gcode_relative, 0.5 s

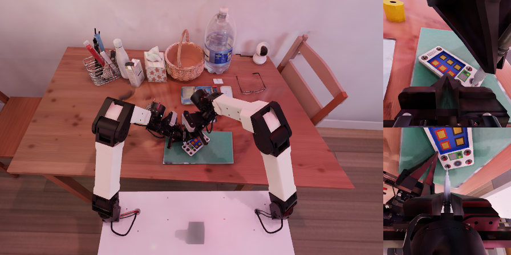R 279 39 85, -27 57 -78, -90 -43 0, 11. L 311 24 25, -21 -89 -41, -97 15 17, 0. Camera -165 32 923, 51 -2 -86, -1 -100 2

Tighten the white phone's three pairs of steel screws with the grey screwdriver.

T1 G91 G1 X0.6 Y-1.3 Z-10.2 A0.0 B0.0 C0.0 S0.0
